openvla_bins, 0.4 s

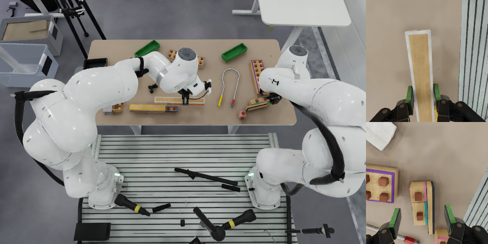R 437 -129 1121, 0 41 91, 25 88 -40, 69. L 13 -111 1091, -1 41 91, -3 91 -41, 32. Camera 1043, -1 -41 -91

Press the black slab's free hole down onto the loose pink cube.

128 128 128 128 128 128 212 126 147 112 126 128 129 0
